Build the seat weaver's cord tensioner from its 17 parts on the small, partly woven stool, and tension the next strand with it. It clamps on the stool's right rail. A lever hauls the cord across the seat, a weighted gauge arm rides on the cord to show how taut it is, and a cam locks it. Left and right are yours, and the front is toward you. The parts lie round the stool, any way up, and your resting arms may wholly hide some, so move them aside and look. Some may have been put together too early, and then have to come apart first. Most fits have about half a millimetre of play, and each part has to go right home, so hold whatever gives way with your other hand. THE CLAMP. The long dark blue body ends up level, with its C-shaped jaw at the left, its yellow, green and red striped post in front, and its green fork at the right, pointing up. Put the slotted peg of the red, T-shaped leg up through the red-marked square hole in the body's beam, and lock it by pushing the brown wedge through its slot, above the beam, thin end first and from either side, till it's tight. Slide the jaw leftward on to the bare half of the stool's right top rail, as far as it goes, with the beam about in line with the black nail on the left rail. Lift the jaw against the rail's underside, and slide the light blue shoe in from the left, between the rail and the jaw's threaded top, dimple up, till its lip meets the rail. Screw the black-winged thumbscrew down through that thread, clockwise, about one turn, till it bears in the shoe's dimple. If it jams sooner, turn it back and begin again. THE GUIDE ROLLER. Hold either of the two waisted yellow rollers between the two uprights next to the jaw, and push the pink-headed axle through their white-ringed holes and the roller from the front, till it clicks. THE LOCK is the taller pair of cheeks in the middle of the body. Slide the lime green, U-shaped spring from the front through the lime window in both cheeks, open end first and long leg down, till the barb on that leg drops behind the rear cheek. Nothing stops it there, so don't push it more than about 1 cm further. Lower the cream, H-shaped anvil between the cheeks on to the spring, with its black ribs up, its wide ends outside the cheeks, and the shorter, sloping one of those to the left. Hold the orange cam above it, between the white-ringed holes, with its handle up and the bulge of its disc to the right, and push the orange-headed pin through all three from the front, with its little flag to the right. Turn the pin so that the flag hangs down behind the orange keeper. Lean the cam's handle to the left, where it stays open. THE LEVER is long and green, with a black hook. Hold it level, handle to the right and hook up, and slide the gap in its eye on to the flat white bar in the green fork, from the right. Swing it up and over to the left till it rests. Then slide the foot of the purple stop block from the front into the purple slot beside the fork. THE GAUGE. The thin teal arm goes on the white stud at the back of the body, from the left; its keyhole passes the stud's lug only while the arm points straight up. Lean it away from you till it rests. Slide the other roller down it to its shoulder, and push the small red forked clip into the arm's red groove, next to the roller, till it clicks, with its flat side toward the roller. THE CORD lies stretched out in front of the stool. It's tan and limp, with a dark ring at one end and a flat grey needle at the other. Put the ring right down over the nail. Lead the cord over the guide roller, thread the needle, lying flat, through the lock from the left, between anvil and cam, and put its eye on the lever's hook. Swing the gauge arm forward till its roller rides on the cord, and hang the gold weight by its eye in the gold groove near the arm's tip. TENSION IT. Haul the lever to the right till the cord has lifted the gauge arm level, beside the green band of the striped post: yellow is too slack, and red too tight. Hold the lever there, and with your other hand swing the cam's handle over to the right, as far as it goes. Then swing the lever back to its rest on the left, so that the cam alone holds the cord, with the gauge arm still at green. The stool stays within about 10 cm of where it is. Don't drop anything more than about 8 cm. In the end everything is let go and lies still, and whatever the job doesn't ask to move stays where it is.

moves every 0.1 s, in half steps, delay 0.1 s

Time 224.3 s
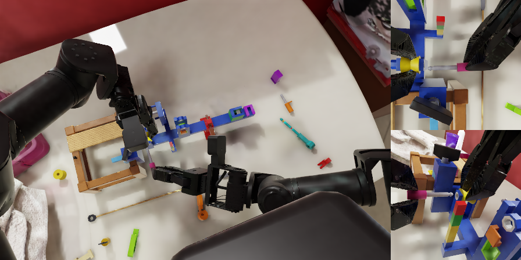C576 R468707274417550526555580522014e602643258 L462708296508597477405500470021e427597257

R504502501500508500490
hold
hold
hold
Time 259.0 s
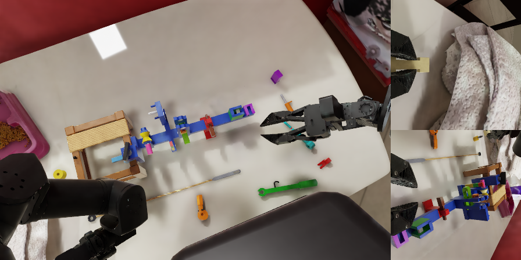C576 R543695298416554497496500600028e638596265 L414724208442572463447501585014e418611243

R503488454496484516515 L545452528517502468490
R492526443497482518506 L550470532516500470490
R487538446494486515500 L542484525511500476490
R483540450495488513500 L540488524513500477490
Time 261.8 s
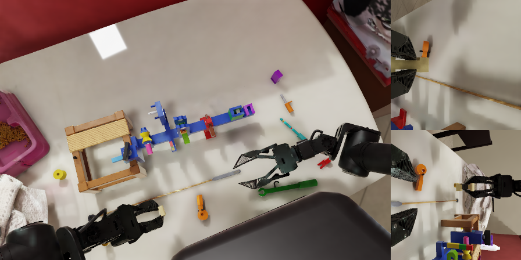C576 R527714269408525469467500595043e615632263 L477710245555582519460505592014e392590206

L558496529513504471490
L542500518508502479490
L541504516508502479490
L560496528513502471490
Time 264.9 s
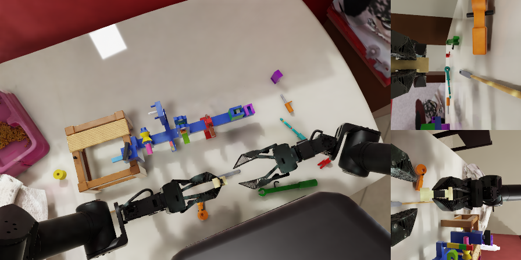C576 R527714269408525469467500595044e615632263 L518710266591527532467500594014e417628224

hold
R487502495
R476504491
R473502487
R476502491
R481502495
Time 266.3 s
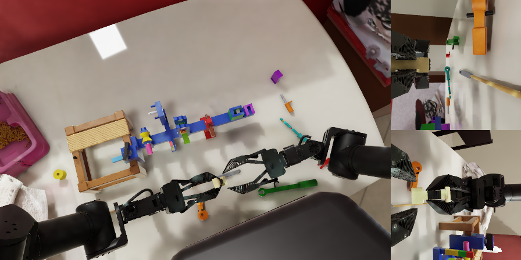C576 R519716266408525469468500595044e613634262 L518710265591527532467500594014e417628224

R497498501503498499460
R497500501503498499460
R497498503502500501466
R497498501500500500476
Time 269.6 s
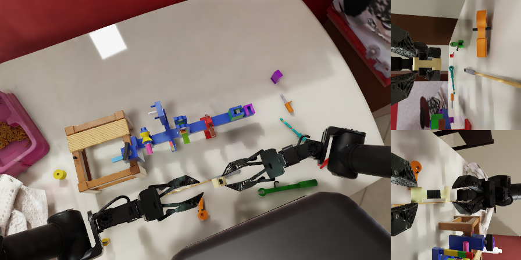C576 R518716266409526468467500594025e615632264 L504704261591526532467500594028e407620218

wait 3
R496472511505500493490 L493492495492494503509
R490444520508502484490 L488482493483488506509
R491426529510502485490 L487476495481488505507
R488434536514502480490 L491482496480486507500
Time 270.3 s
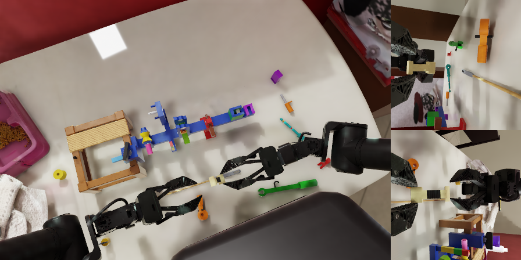C576 R517710268411534471468499595025e621625266 L502702260588532534462507592035e404616216

R481444544517502472490 L493494497475482510500
R482452536513502484490 L497496497483488506500
R477452543515502484490 L499496497483488504500
R477462549517504472490 L495506496477484508500
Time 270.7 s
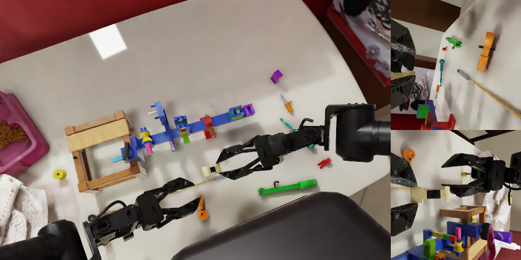C576 R514702275419553477470496595025e628611271 L501702260582543538451519585036e399609213

R471454542515502484490 L500502496483490506500
R471456542513500484490 L501500498483488504500
R474466550515504473490 L496508499477482508500
R467456541514502486490 L498504493483490506500
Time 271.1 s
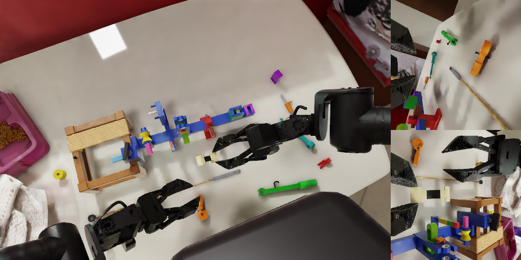C576 R510696284430569485472492596025e627607275 L500704259575554539440528575036e398606213

R466456538515500484490 L500502496483490506500
R472464549515504472490 L495510496477484508500
R462456537512500485490 L501502496485490505500
R460458538514500486490 L500504500483488506500
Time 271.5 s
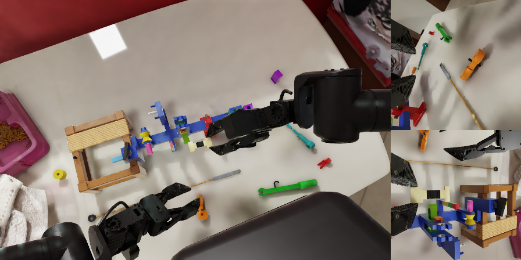C576 R505689292440579492471487595025e620608283 L500705257570561537434535566036e397604213

R470468549515504473490 L498510499475482510500
R461462534512498485490 L504502500485490505500
R460466536515498484490 L504502500485490505500
R472478549517504472490 L497512497476484508500
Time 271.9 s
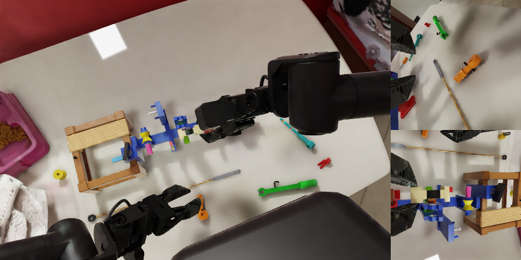C576 R502686299452588500472485595025e608609291 L499707257563570535426539554036e398603215

R456496547516502474490 L503508497473482509500
R458526542515500478490 L503510499473482509500
R479526522509500487490 L506502500485492505500
R490510505 L502506501485490505500
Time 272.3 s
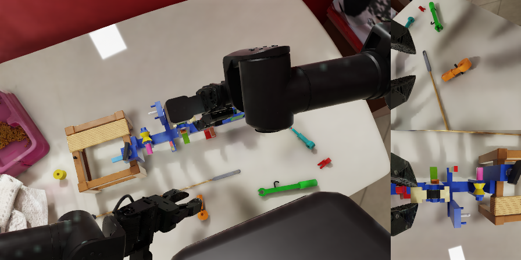C576 R496689307468594510471480594025e590610299 L499709256554579528418543537036e399603220

R499508502e495486509 L499512497475484510500
R502508501e496482509 L501514498472482511500
R503500508 L502514501475482510500
R502496507 L501516498473482509500
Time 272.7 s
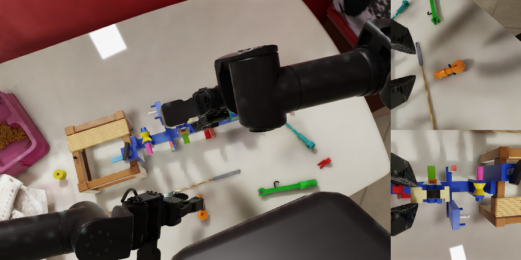C576 R495690308469594511470479593025e588609300 L498713255544588518411542515036e402604226

R503498503 L502518494472482511500
L503520497472482511500
L506522496471480508500
L505524498480486507500
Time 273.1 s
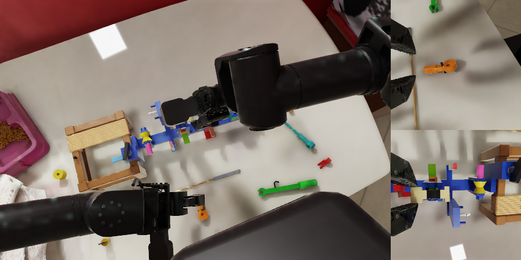C576 R496690308469594511470479593025e588608300 L498716253537593506407537496036e405606231

Re497484507 L507522498490494505500
Re496482509 L506518496492496503500
R502498507 L503516497493494502500
L504514500493494502500
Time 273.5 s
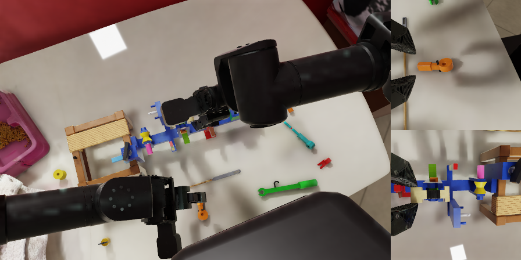C576 R496690308469594511470479593025e587606301 L498720253534594500407533487036e409609235

L505516498493496502500
L507516498493496502500
L503510497
Re495484507 L503504499
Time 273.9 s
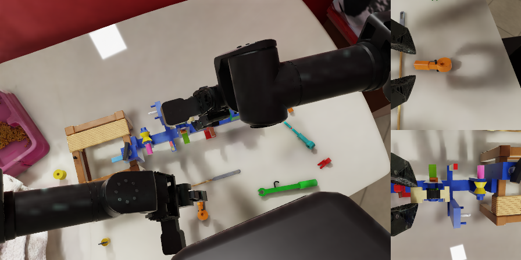C576 R496690308469595511470479593025e587606301 L499723253533594497407532483036e411610236

Re495486507
R500498506
L503500497
L503500497
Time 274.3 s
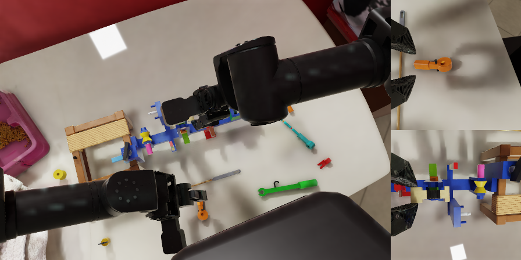C576 R496690308469594511470479593025e587604302 L499723253533594497407532483036e411610236

hold
hold
hold
hold
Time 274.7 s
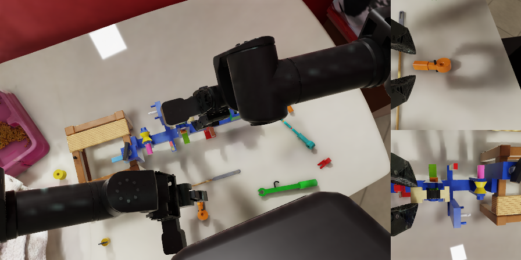C576 R496690308469595511470479593025e587604302 L499723253533594496407532483036e411610236

R499500497
R497502497
R499504497
R501508498
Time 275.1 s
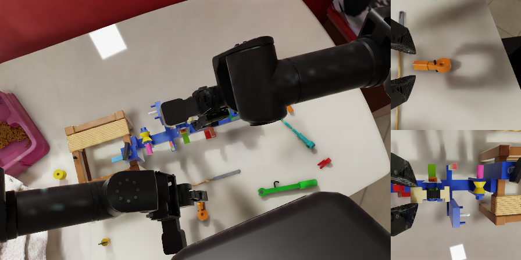C576 R495690308469594511470479593025e587604302 L499723253533594496407532483036e411610236

R501508496e499490504
R502508494e499488504
R502504501489498496490
R502506501477498493490
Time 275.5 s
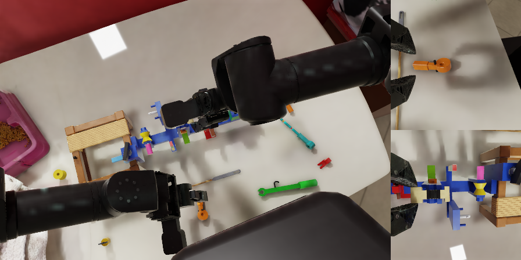C576 R495692307470595508470483594026e586602303 L499723253533594496407532483036e411610236

R501508503474500490490
R501510503472500489490
R501506503483500494490
hold
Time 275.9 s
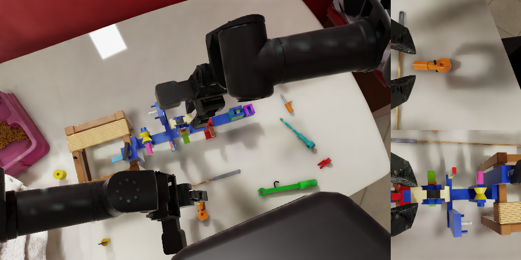C576 R496693307475597491469501595026e583598304 L499723253533594496407532483036e411610236

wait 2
R502504501
R506508502
R506512502
R506516502
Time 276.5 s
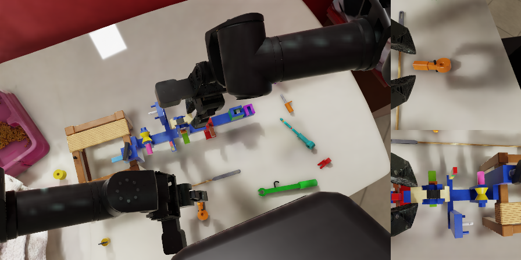C576 R496694308475596491469501595025e582598305 L499723253533594496407532483036e411610236

R504518501
R502518501
R502512501
R502510501
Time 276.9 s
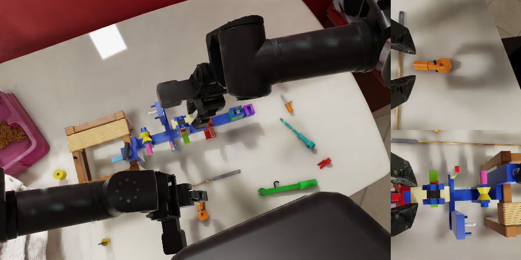C576 R496696308475596491469501595026e582599304 L499723253533594496407532483036e411610236

R500508500
R500508500
R500508500
R500508500
R500508500
R500508500
R500508500
R500508500
R500508500
R500508500
R500508500
R500506500501500498490
R500504500501500496490
R500502500
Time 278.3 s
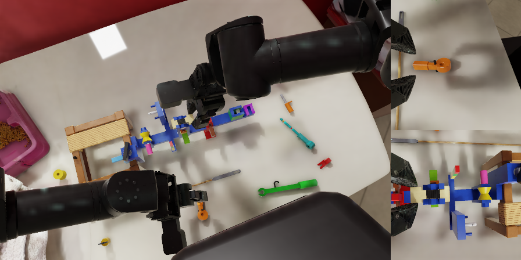C576 R496696308476597491469502595025e582599304 L499723253533594496407532483036e411610236

R500500500501500496490
R500500500502500494490
R500498500
R500496500500500496490
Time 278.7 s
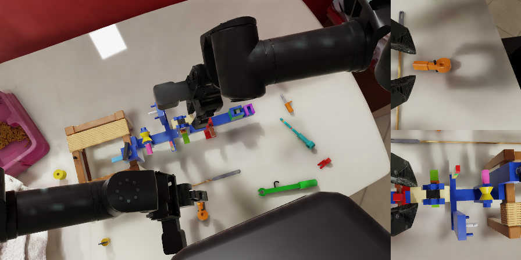C576 R496696308479598492469501595025e579599305 L499723253533594496407532483036e411610236

R500494500500500496490
R500498500
R502502501
R504504501
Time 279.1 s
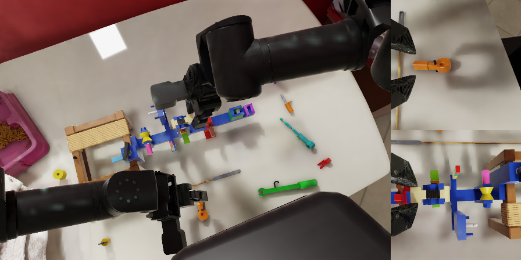C576 R496695308481598492469502595025e578598305 L499723253533594496407532483036e411610236

R504504501
R504504501
R502504501
R500504500
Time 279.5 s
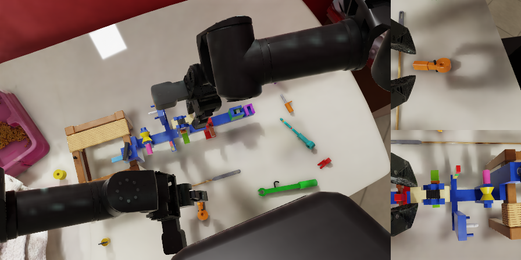C576 R496696308481598492469502595025e578598305 L499723253533594496407532483036e411610236

R500504500
R500506500
R500506500
R500506500
R500506500
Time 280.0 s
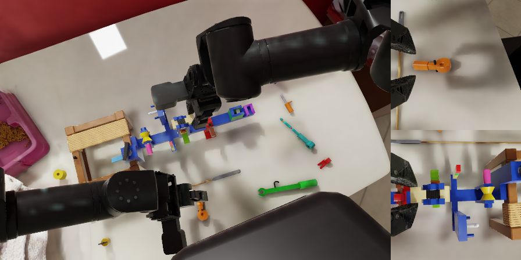C576 R496696308481598492469502595025e578599305 L499723253533594496407532483036e411610236

R500506500
hold
hold
hold
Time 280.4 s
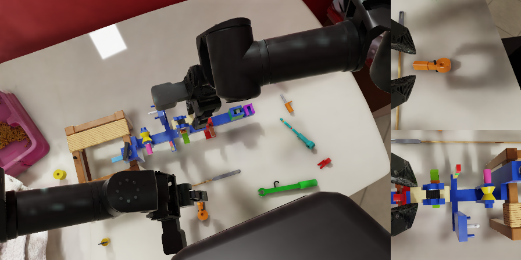C576 R496697308481598492469502595025e578599305 L499723253533594496407532483036e411610236

hold
R500508500
R500514500
R500518500
R500518500
R500516500501500498490
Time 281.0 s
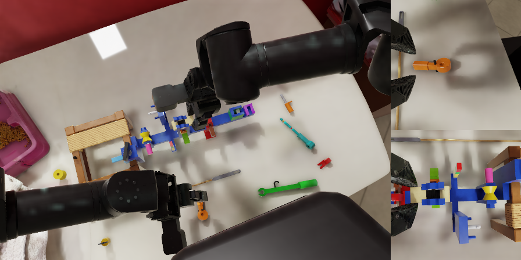C576 R496700308481598492469502595025e577600304 L499723253533594496407532483036e411610236

R500516500
R500512500
R500512500
R500514500
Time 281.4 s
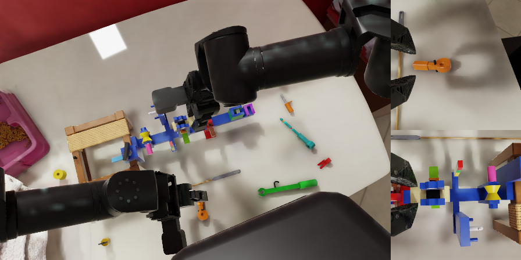C576 R496703308482598492469502595025e576602304 L499723253533594496407532483036e411610236

R500512500
R500506500
hold
hold
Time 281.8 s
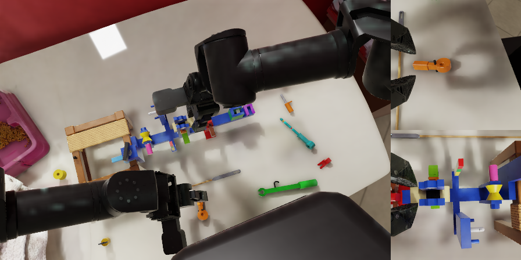C576 R496704308482598492469502595025e576602304 L499723253533594496407532483036e411610236

hold
R500500500500500500515
R500500500500500500515
R500500500500500500513
R500500500500500500506
hold
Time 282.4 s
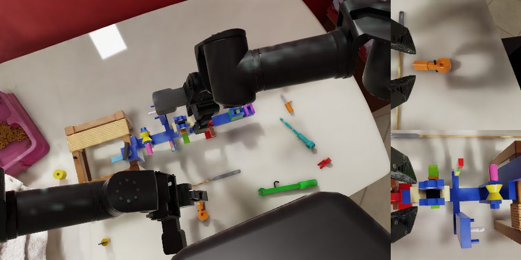C576 R496704308482598492469502595038e576602304 L499723253533594496407532483036e411610236

hold
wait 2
R504480501
R507458503
R506436507
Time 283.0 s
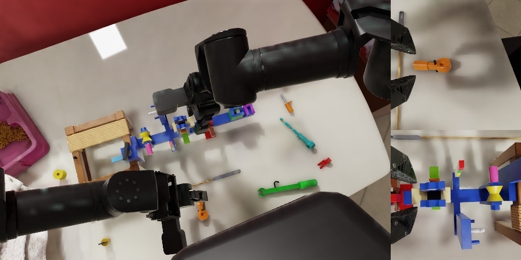C576 R497701307483598492469503595039e577601304 L499723253533594496407532483036e411610236

R506426511
R503450510
R499480508
hold
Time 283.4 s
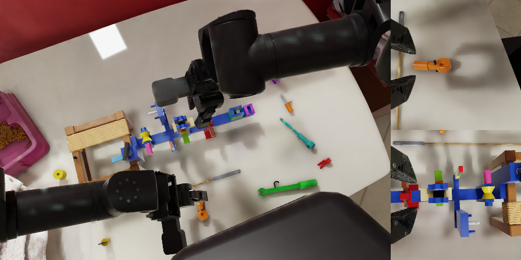C576 R498692309482598492469502595039e579596305 L499723253533594496407532483036e411611236

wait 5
L504520500498504499500
L511542500494508498500
L511546500494506498500
L507538498
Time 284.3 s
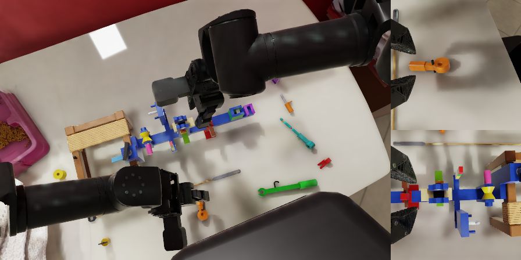C576 R498692309482598492469502595039e579596306 L501729253534594493407533485036e415613239

L506532496
L508528495
L505518498
L501506498
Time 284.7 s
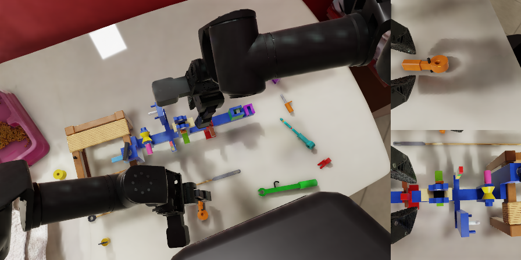C576 R498692309482598492469502595039e579596306 L503733253534594493407533485036e418616240

L498502499500500500464
L498502499500500500463
L498504499500500500472
L498502499500500500483
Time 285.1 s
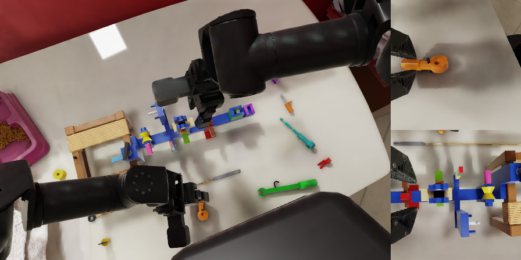C576 R498692309482598492469502595039e579596306 L503734253534594493407533485018e418616240

L498502499500500500483
L498502499500500500483
L498482499
L498462499
L498450506
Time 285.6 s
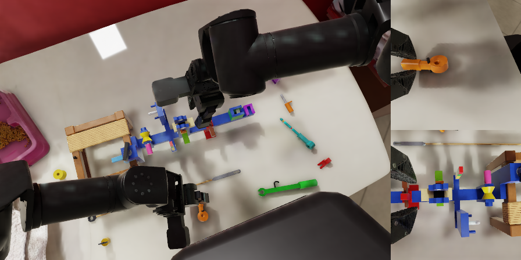C576 R498692309482598492469502595039e579596306 L503732251534594492407533486018e417615240

L498448510
L499466508
L501486509
L500496506
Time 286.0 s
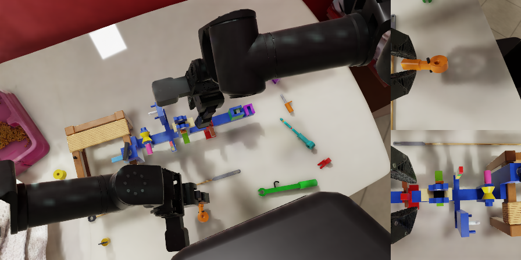C576 R498692309482598492469502595039e579596306 L503725252534594492407533486018e414612239

L498498506
L498498506
L498498506
L500498504
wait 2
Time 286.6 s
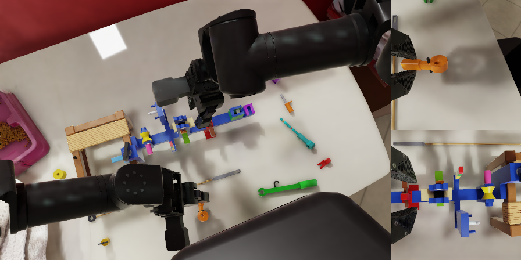C576 R498692309482598492469502595039e579596305 L503724252534594492407533486018e414612239

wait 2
R520478503500512500494 L499488497493486508490
R542456508502526501494 L500474496484474513490
R556474515501534503495 L506478490482472512490
R564502512499536504500 L504492489484472513490
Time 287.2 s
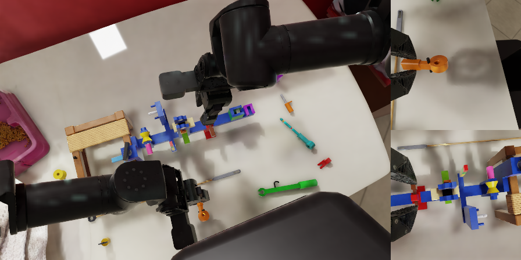C576 R503687310481598496481501598034e584596305 L502721252529595490407525472018e414612239

R546512503497522501500e545502489 L506500490491484507490
R547516501497522501500e545492489 L509500488491484507490
R560516517502528501500 L505502487485478511490
R552514516502524501500 L509500487489484506490
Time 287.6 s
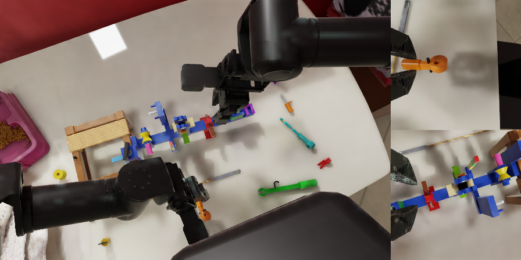C576 R515689313479598500503501600033e596598301 L502721250522596484412512453018e416614238

R552520505499522502500 L508502490491484507490
R560524506499528502500e556496477 L505502487485478511490
R558524505498524499500e548490480 L508500490488482508490
R560524510500524500500 L507502492491482507490
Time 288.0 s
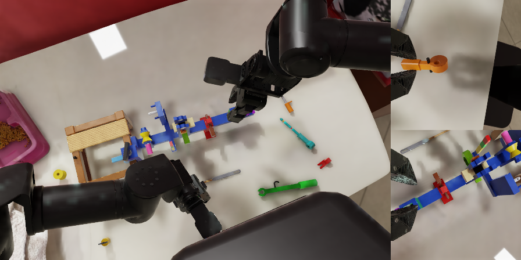C576 R524692313478597503518501598033e605599297 L502721249518596480418504443018e418617239

R561522513501528503500 L505504487487478510490
R562526505498524499500 L508504486488482508490
R558526505498524499500 L509504488488482508490
R563528509499528502500 L504504489485478511490
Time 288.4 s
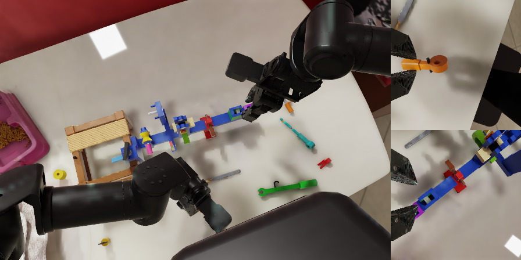C576 R535696316477597507536501593033e615598291 L502722247514596474429492430018e421620239

R562526507500524500500 L507504492488482508490
R562526505498524499500 L505504491490482509490
R562528507499528502500 L504506489487478510490
R563528509501524498500 L506504490488482508490
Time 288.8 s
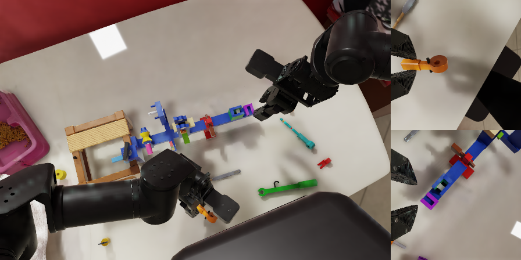C576 R547700319477597512553502585033e623597285 L502722246511594468441480422018e424623239

R565530504499524497500 L505506491488482508490
R564530506499528502500 L506506490487478510490
R564530506498524499500 L506506490490482509490
R565532504498524499500 L506506490488482508490
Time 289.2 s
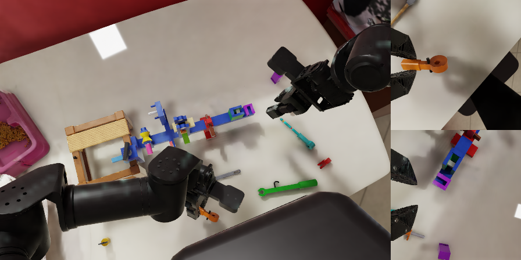C576 R557705321479597515565502576033e628596280 L502723245510592462453471417018e427626239

R564534507500528500500 L504508489485478511490
R564532501499524497500 L505508491487482510490
R559536502498524499500 L508518490490482509490
R561540509499528502500 L505528491487480510490
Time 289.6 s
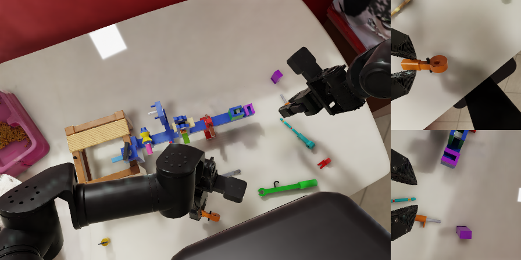C576 R568710323481596519577502564033e632595276 L502724243509589456467461414018e432629240

R561538504498524499500 L504528489488482508490
R543542499499516497500 L505520493494490504490
R525542503498512499500 L504514495
R520540499498510499500 L503510497
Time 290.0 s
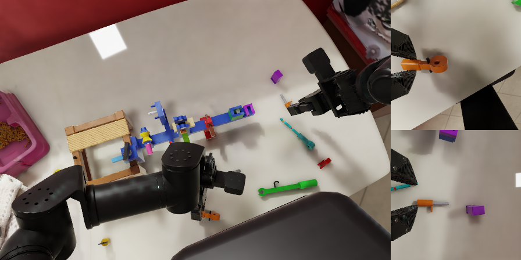C576 R577717325484596522586503552033e633595274 L502729242509587452478454414018e435632239

R515532501500508500500 L503508497
R511528498498506499500 L503508497
R510524497 L505506498
R506520500500504500500 L503506497
